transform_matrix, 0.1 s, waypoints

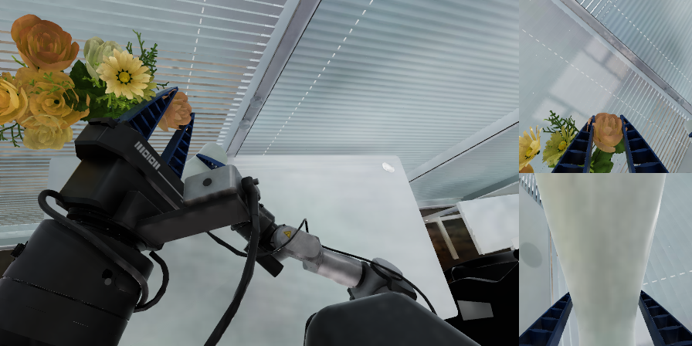R 497 60 167, 75 66 -1, 20 -22 96, 73. L 367 156 577, 88 -47 -1, -31 -56 -76, 32. Camera 163 200 856, 39 -37 -84, -18 -93 32
right matrix: -0.627 0.200 0.753 0.497 0.722 -0.215 0.658 0.060 0.294 0.956 -0.010 0.167; gripper: 0.073
left matrix: -0.356 -0.314 0.880 0.367 -0.676 -0.564 -0.474 0.156 0.645 -0.764 -0.011 0.577; gripper: 0.032

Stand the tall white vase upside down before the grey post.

right matrix: -0.563 0.291 0.774 0.500 0.704 -0.322 0.633 0.041 0.434 0.901 -0.023 0.163; gripper: 0.032
left matrix: -0.361 -0.312 0.879 0.366 -0.676 -0.561 -0.477 0.156 0.642 -0.766 -0.008 0.578; gripper: 0.000
